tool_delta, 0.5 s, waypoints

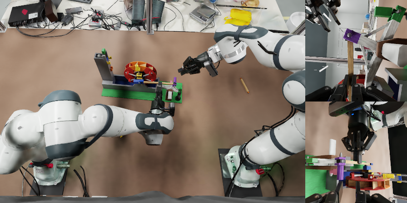R 181 857 616, -81 56 -17, -58 -81 5, 25. L 62 916 563, 11 0 99, 7 100 -1, 9. Camera 1092, 2 90 45, 100 -2 0

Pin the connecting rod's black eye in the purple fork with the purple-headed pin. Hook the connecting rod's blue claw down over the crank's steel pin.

R500500500500500500499 L500506500500499491491
